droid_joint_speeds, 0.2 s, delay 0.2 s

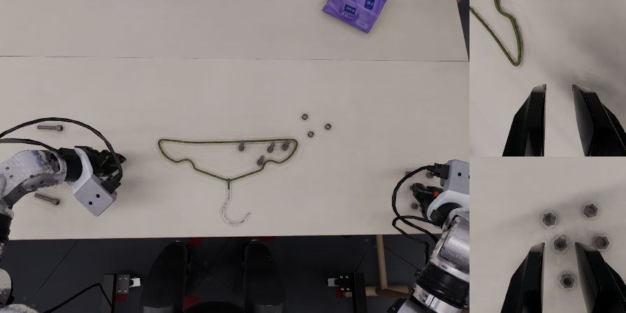R joints -26 -45 -18 15 3 70 39, 325 -364 44, 58 -3 -82, -7 -100 -1, 25. L joints -25 73 -26 23 22 -54 -44, 279 240 49, 31 -44 -85, -62 58 -53, 21. Camera 151 24 719, 26 -1 -97, 15 -99 5

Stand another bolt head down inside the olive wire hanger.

[0.00, 0.00, 0.00, 0.00, 0.00, 0.00, 0.00, 0.70, 0.00, 0.17, 0.16, 0.02, 1.13, -0.37, 0.73, 0.74]
